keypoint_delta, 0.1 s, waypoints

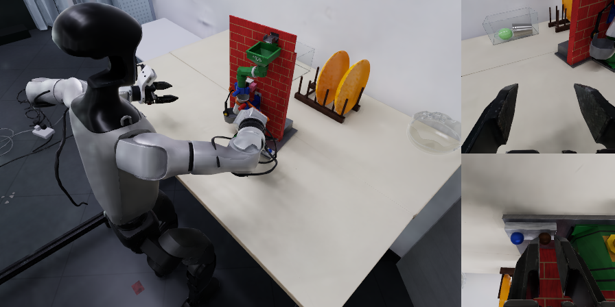R 94 654 669, 31 87 40, -79 0 62, 14. L -193 562 831, 85 26 46, 44 14 -89, 60. Camera 683, 0 72 70, 100 0 0

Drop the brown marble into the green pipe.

R500467501490500507512500490 L500500501502500496498498504
